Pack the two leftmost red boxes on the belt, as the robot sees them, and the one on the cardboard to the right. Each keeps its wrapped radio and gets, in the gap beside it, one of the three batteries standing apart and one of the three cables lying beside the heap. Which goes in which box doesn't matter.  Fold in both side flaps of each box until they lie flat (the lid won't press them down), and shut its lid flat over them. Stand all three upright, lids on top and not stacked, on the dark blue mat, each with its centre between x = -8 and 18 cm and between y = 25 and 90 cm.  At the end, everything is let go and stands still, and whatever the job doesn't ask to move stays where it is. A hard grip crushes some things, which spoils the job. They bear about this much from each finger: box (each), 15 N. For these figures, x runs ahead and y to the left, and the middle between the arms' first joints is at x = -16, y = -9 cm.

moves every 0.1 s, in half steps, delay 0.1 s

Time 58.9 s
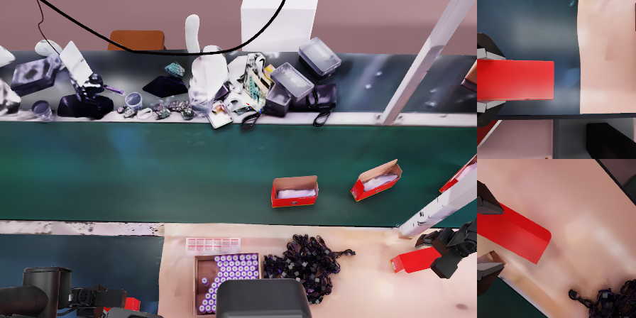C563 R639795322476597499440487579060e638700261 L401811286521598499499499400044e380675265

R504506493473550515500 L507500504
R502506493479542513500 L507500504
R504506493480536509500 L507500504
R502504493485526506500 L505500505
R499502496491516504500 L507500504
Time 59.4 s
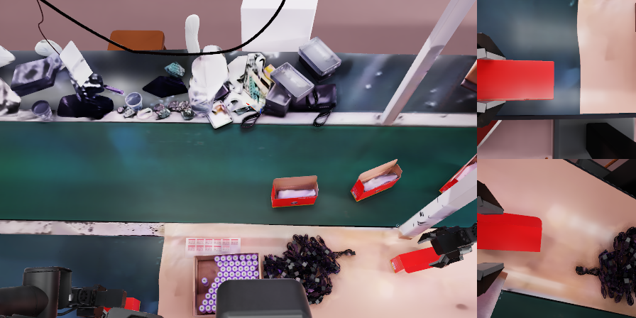C563 R639795321464593492473498596060e637701264 L401811286522598499499499400044e380675265

R499502496495508503500 L507500504
R503502495 L505500505
R503502497 L505500505
L507500504
L507500504
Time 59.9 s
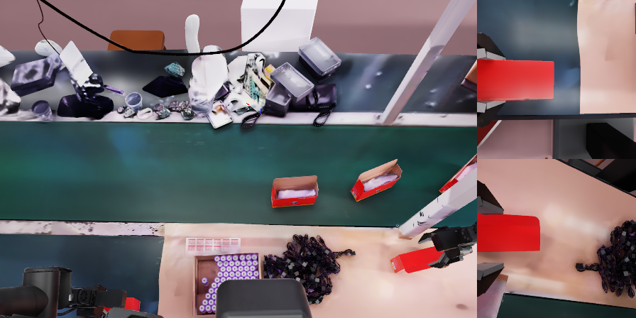C563 R639795321462592491477500597060e637702265 L401811286522598499499499400044e380675265

L505500505
L507500504
L507500504
L505500505
L505500505
L507500504
L507500504
L505500505
R498524499 L505500505502502500515
R498548499500502500500 L507500504502502500514
R499558494 L505500503500500498510
R502558493
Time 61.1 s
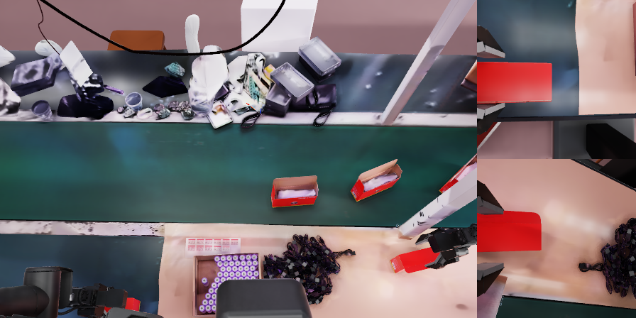C563 R639802321462592492478499597060e635704269 L402811287522597499498499400057e380673265

R503550495498500499495 L498476500
R502546493498500499495 L500454500
R501526496500500500492 L499430502
R503510495500500500492 L500416500
R502500500500500500492 L498430500
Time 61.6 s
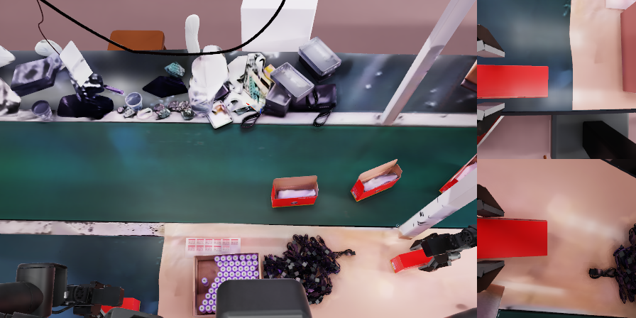C563 R639811320462592491478500597052e633710275 L402798287523597499498499400057e384665265

R500500500500500500492 L498454500
R498500500500500500492 L500478498
R500500502500500500492 L500492498
R500500500500500500493
R500500500500500500495
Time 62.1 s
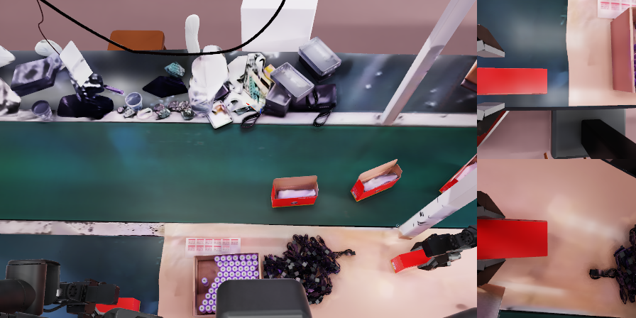C563 R639811320462592491478500597044e633710275 L402792287522597499498499400057e388657265

R500500500500500500495
R500500500500500500506
R500474500
R500450500
R482430509502506501500
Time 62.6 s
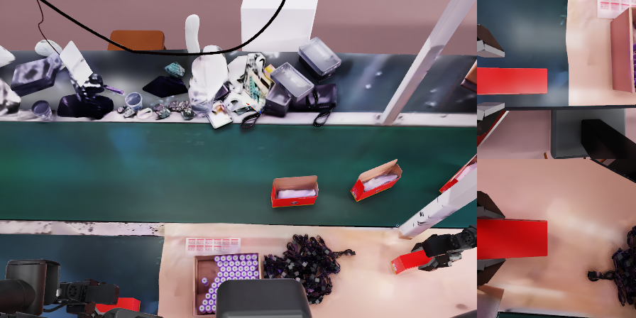C563 R639807319462592490477502597044e634707270 L402792287522597499498499400057e388657265

R462426513504510501500
R426442518504516501500
R402460522504522501500
R375468518505524503500
R366470516505528503500
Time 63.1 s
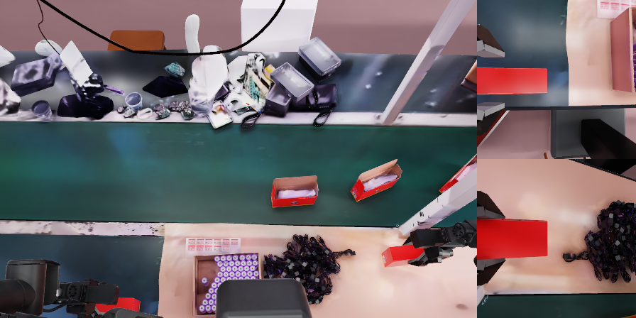C563 R621796322462593497496501600044e638700254 L402792287522597499498499400057e388657265

R361472513503528503500
R361472513500526502500
R362476517500524502500
R361480522502522501500
R365486527502516500500
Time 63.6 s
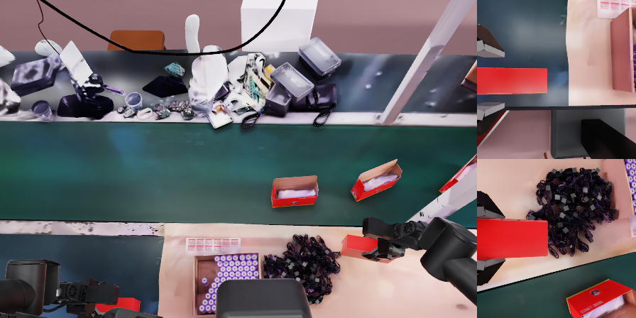C563 R587791326462592509523501597044e637699255 L402792287522597499498499400057e388657265

R367490530500512500500
R371496538500508500500
R373500544502506500500
R376506549
R379512552
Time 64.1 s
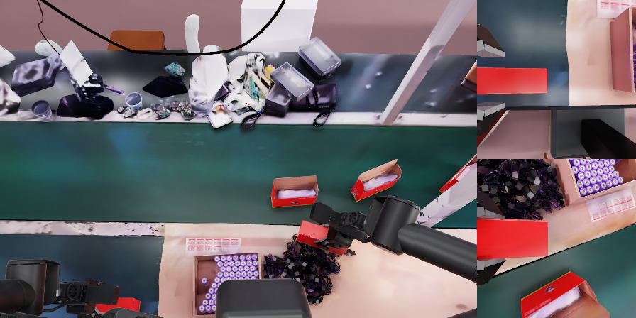C563 R553790336463592513533500594044e628698284 L402792287522597499498499400057e388657265

R380518556
R381520560500496500500
R383522562500494500500
R384524565500492500500
R384524565500492500500
